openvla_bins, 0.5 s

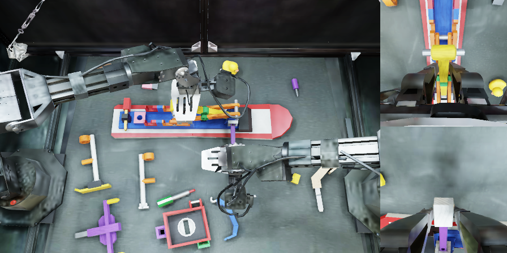R 113 78 820, 11 10 99, -99 2 11, 24. L -7 -49 813, 11 34 93, 2 -94 34, 15. Camera 849, -4 -35 -94

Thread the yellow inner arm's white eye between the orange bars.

128 128 128 128 128 129 75 128 127 126 128 128 128 44
